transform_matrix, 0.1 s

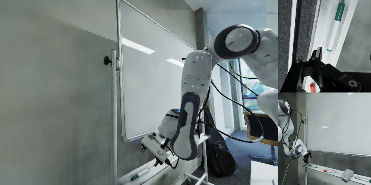R 574 168 116, 59 -3 -81, 80 18 58, 88. Camera 118 689 439, 70 -71 8, -71 -70 -3
matrix: -0.130 0.796 0.591 0.574 0.984 0.179 -0.025 0.168 -0.126 0.578 -0.807 0.116; gripper: 0.088

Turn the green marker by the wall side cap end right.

matrix: -0.071 0.808 0.585 0.568 0.994 0.109 -0.030 0.176 -0.088 0.579 -0.811 0.101; gripper: 0.087
